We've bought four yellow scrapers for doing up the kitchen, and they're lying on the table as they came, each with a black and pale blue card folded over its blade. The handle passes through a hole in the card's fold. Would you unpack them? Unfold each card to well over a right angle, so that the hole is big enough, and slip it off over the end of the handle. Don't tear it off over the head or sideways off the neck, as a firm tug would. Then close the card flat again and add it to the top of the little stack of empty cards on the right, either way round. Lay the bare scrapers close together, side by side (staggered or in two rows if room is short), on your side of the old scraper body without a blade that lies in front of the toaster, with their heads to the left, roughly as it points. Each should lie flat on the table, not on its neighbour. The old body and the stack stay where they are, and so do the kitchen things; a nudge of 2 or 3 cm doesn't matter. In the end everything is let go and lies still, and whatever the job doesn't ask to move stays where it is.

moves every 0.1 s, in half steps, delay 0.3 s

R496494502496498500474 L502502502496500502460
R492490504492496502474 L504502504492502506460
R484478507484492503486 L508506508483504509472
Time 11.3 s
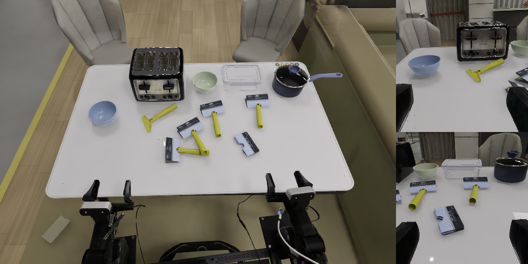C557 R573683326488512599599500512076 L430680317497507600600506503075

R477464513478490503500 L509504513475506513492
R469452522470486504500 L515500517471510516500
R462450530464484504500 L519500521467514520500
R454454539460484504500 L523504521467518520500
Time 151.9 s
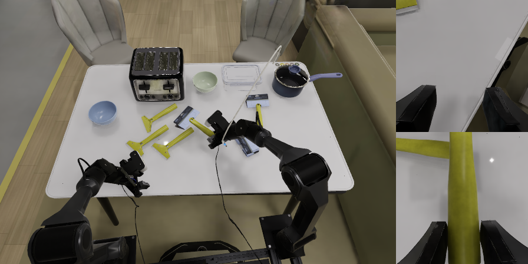C557 R515705374451582530555503583027 L449709329540589521553496415039

R472492456496450508490
R470492456496450508490
R471492454494450508490
R471490450493450510490
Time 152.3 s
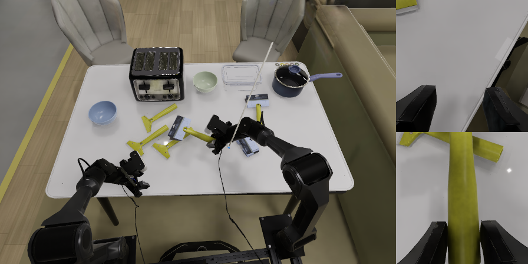C557 R513705368444581518534503594027 L449709329540589521553496415039

R471494446492450508490
R471496444492448506490
R471508442492450502490
R472518438492448496490
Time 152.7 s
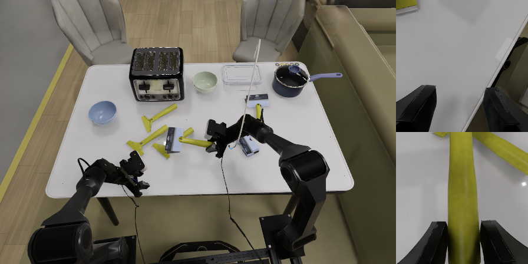C557 R510705362441581502506503600027 L449709329540589521553496415039

R476526438492450492490
R477528441493450490490
R481528445492456492490 L506512500500502500500
R485526449492462492490 L514526501498506500500
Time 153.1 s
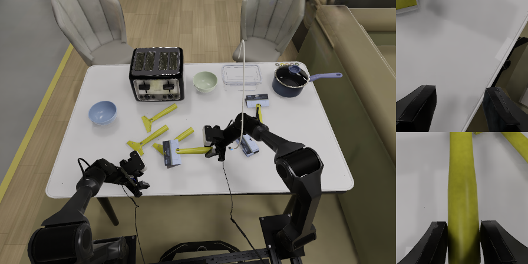C557 R508710357446584488482502598027 L449709329540589520553496415039

R486532457492470496490 L520542503500508500500
R488536463490478497490 L522546507504510502500
R490526469490486499490 L516534507504508502500
R492524473490492501490 L512526507506508502500
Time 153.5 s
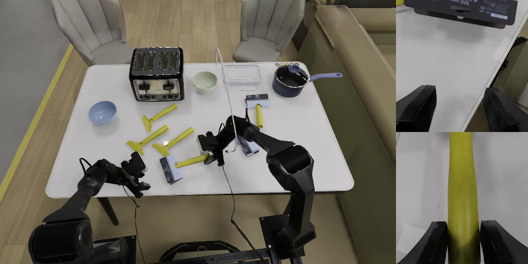C557 R507715353454587481466502594027 L451712329541589518551494414039

R492522473490494501490 L510522507504506500500
R492524471488494501490 L510520505504506500500
R492518469488496503490 L508514504
R490514469488496503490 L508512502
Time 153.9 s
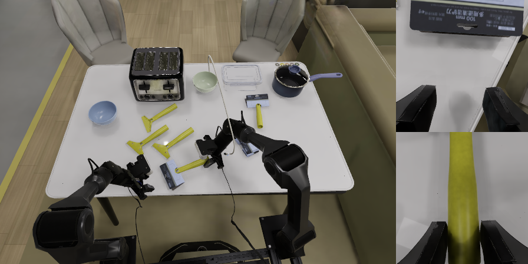C557 R507720352456587480462502593027 L453718329542589517548495412039

R490512471488496505490 L508510502502504502500
R488508471486496505490 L506508500
R490504471486496503490 L504504500
R490498471486496503490
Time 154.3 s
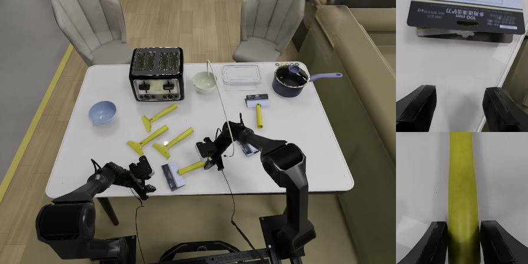C557 R507723352456588480462502592027 L454720330542589517546495411039

R493496478490498503490 L498498504504502502500
R495496484492498502490 L496496506506500502500
R497496486494498502490 L494494508
R495496484492498502490 L494494506
